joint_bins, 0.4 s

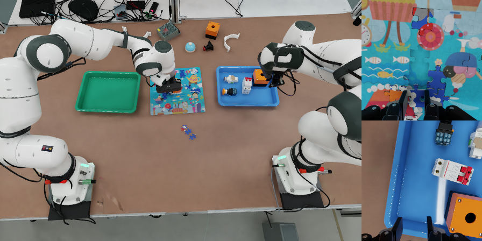R joints -36 -24 52 -157 30 137 -107, 370 -449 152, 0 0 -100, 99 14 0, 36. L joints -7 48 -44 -107 47 136 97, 425 61 26, 1 0 -100, -10 99 0, 26. Camera -233 9 1076, 41 0 -91, -4 -100 -1

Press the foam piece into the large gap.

128 128 128 128 128 128 128 103 128 129 128 129 128 128 131 43
